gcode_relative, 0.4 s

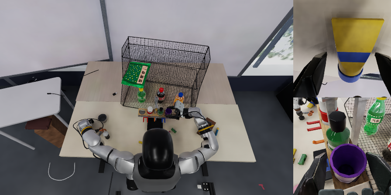R 324 -83 153, 27 86 -44, 95 -30 -1, 54. L 302 446 15, 42 25 -87, -54 84 -2, 64. Camera -150 38 1027, 55 1 -83, 0 -100 -1

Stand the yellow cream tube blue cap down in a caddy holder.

T1 G91 G1 X0.0 Y0.0 Z0.0 A0.0 B0.0 C0.0 S54.9
T2 G91 G1 X-0.2 Y0.4 Z0.1 A0.0 B0.0 C0.0 S61.0
